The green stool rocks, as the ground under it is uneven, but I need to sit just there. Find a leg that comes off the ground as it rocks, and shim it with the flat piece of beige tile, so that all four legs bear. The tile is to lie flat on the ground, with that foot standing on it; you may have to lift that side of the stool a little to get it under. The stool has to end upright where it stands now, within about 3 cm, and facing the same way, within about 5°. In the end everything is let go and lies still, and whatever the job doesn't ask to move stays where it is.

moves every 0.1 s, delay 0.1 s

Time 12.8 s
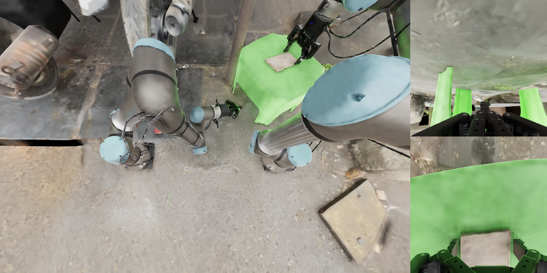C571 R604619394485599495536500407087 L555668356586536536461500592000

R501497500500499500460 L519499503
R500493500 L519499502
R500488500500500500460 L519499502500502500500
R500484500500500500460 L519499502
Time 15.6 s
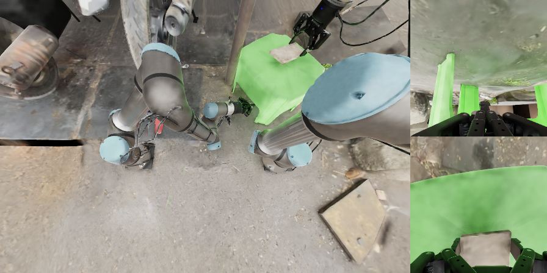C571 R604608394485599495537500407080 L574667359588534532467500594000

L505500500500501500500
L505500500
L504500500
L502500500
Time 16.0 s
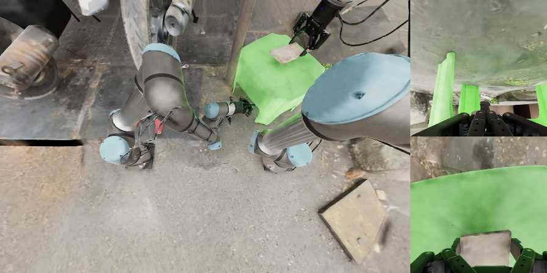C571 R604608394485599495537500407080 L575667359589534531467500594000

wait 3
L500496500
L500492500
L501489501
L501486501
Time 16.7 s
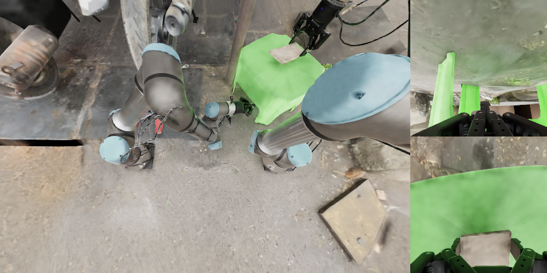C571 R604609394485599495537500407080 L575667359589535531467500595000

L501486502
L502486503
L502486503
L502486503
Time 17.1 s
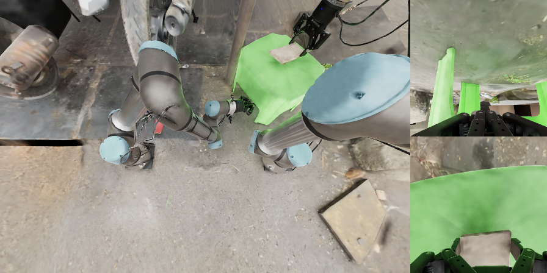C571 R604609394485599495537500407080 L576664359589535531467499595000

L503485503
L503486503
L502488503
L502491502
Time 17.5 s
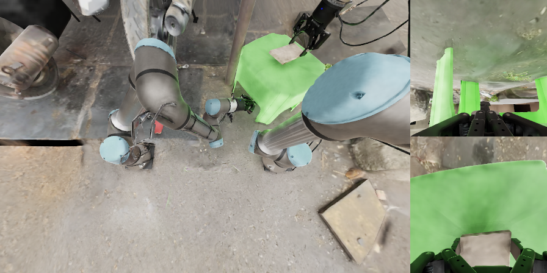C571 R604609394485599495537500407080 L576662360589535531468499595000

L501493502
L500495501
L500496501
L500496501
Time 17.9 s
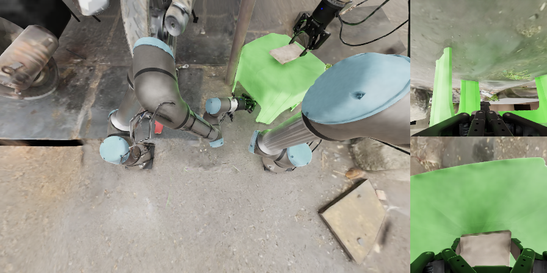C571 R604609394485599495537500407080 L576660360589535531468499595000

L500497500
L500497500
hold
hold
hold
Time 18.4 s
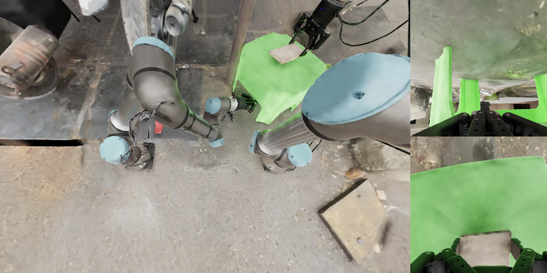C571 R604609394485599495537500407080 L576660360589535531467500595000

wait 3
R510497495501501497490
R537490482505501491490
R572480461509502482490
R607470433511503472490
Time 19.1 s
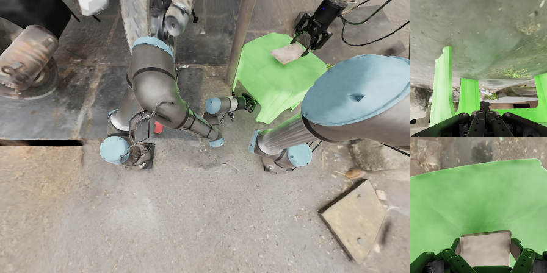C571 R607608392488599496537501407080 L577659360589534531467500595000

R593473440509503475490
R605467417507505469490
R576476435504504476490
R582471414502506471490
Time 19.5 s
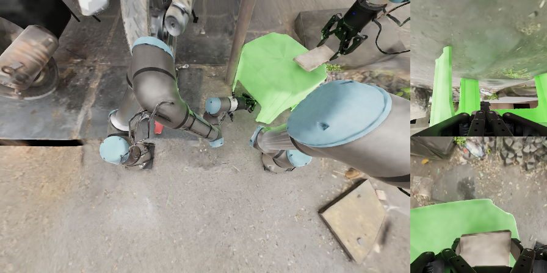C571 R631601377510599504535501406080 L576659360589534531467500595000

R580468400500508468490
R563474417499507474490
R555474414497508474490
R539480430496507480490
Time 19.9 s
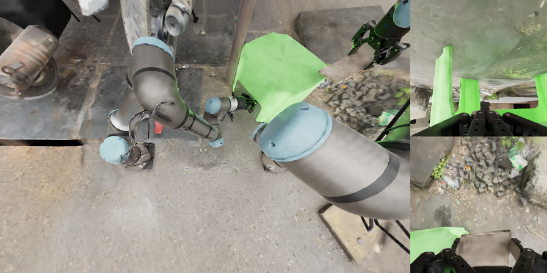C571 R649594357533594505529494404080 L576659360589534531467500595000

R526486450497506486490
R515492468498504491490
R508496483499502495490
R504498492
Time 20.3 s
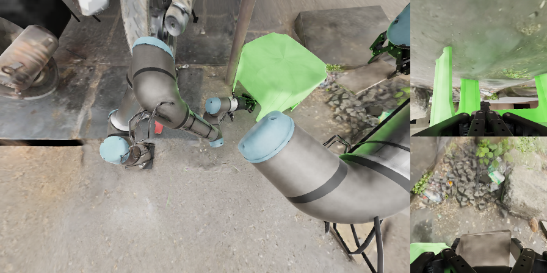C571 R657590343546589500523488403080 L576660360589534531467500595000

R502499496
R501500498
hold
hold
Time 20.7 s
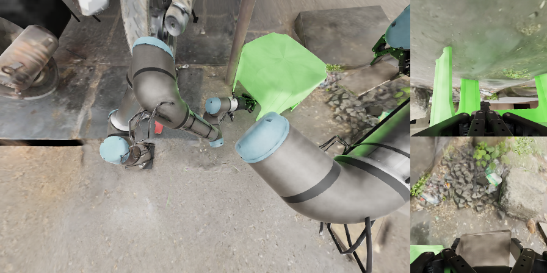C571 R657589342547588500522488403080 L576660360589535531467500595000

hold
R503509502500501502490
R509534503499503506490
R516571503499506512490
R521614501499509519490
R518601499499508517490
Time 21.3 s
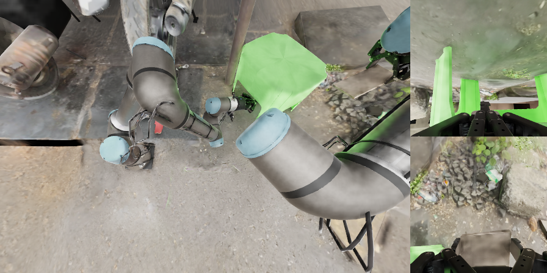C571 R659597342544590498521488403080 L576660360589535531467500595000

R514630493500511522490
R505652484501513527490
R501626485501511523490
R488644477503514527490
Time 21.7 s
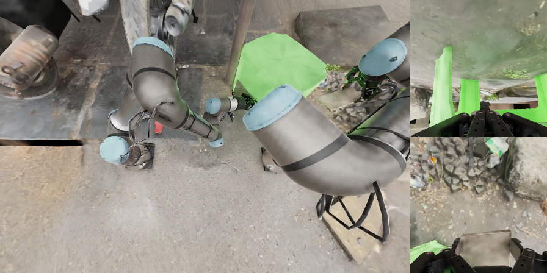C571 R664627341527596495514491401080 L576660360589535531467500595000

R486605482503511520490
R472619477505514523490
R458624475507516525490
R462599480506513520490
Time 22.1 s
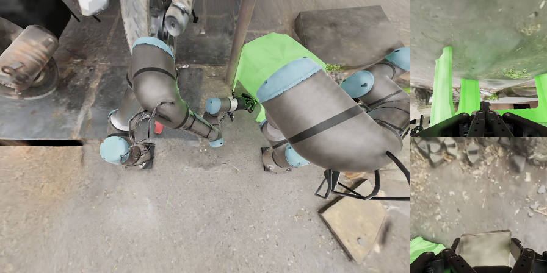C571 R661657335507600495505495400080 L576660360589535531467500595000

R453597481507514521490
R452582485507513519490
R457566489506511516490
R468545493504508511490
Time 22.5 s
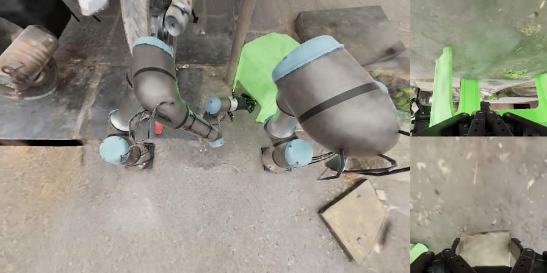C571 R650681331489599501494500400080 L576660360589535531467500595000

R479527497503505507490
R488514499502503504490
R494506500
R497503500
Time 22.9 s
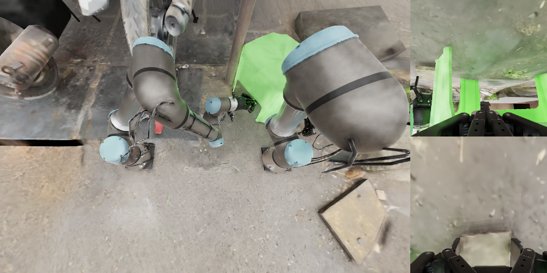C571 R644690329483598505488503401080 L576660360589535531467500595000

hold
hold
hold
hold
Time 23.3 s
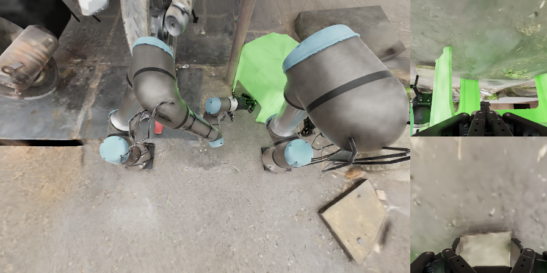C571 R644690329482598505488503401080 L576660360589535531467500595000

hold
R495500501
R491501502
R486502502
R483502503
R482503503
R481503503
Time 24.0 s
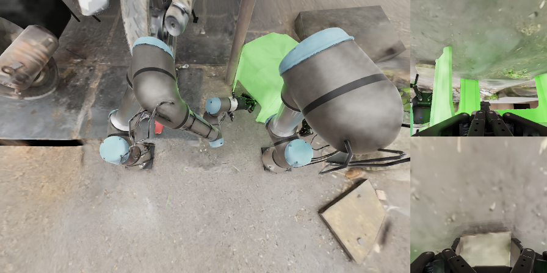C571 R641691330481598505488503401080 L576660360589535531467500595000

R481503503
R481503503
R480503503
R480503503
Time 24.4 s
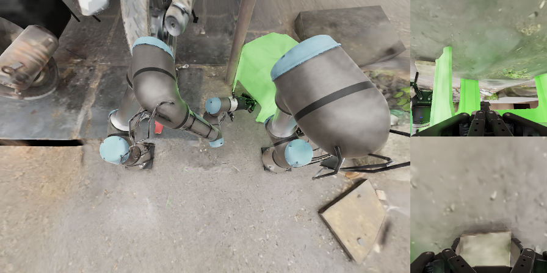C571 R636692330481598505488503401080 L576660360589535531467500595000

R480502503
R480502503
R480502503
R481502503
